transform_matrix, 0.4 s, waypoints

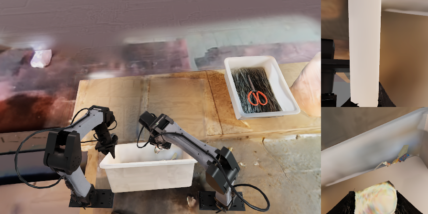R 242 -24 116, 1 1 -100, -30 -96 -1, 44. L 184 220 75, -65 -23 -73, 26 -96 6, 12. Camera 17 -42 922, 47 3 -88, 2 -100 -2
right matrix: 0.955 -0.296 0.013 0.242 -0.296 -0.955 0.011 -0.024 0.009 -0.015 -1.000 0.116; gripper: 0.044
left matrix: 0.713 0.263 -0.650 0.184 0.149 -0.963 -0.226 0.220 -0.685 0.064 -0.726 0.075; gripper: 0.012

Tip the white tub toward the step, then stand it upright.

right matrix: 0.952 -0.307 -0.013 0.233 -0.307 -0.952 -0.014 -0.040 -0.008 0.017 -1.000 0.129; gripper: 0.030
left matrix: 0.740 0.259 -0.621 0.188 0.133 -0.961 -0.242 0.220 -0.659 0.096 -0.746 0.075; gripper: 0.000
